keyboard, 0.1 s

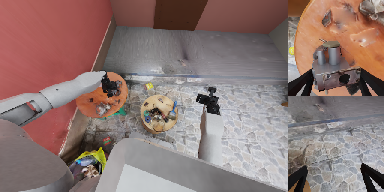R 494 718 316, 33 63 70, 94 -15 -31, 89. L -286 767 396, 2 100 0, -96 1 -29, 71. Base. Head 18 66. Camera 940, 0 91 41, 100 0 0

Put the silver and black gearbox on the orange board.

L> a27 f1 w2 e1 x41
